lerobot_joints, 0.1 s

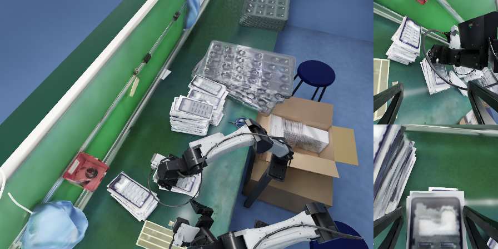R joints 41 133 118 -47 25 31, 468 106 117, 60 -3 -80, 4 -100 7, 90. L joints 36 66 47 -30 60 2, 302 250 225, 78 -50 -38, -18 -76 62, 97. Camera 221 440 1075, 22 -52 -83, -92 -39 0
{"right_j1.pos": 41.3, "right_j2.pos": 132.8, "right_j3.pos": 118.0, "right_j4.pos": -46.5, "right_j5.pos": 25.1, "right_j6.pos": 31.2, "right_grip.pos": 92, "left_j1.pos": 36.1, "left_j2.pos": 65.7, "left_j3.pos": 46.8, "left_j4.pos": -29.6, "left_j5.pos": 59.6, "left_j6.pos": 1.8, "left_grip.pos": 99}

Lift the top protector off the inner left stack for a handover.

{"right_j1.pos": 41.3, "right_j2.pos": 132.8, "right_j3.pos": 118.0, "right_j4.pos": -46.5, "right_j5.pos": 25.1, "right_j6.pos": 31.2, "right_grip.pos": 89, "left_j1.pos": 36.1, "left_j2.pos": 65.7, "left_j3.pos": 46.8, "left_j4.pos": -29.6, "left_j5.pos": 59.6, "left_j6.pos": 1.8, "left_grip.pos": 100}
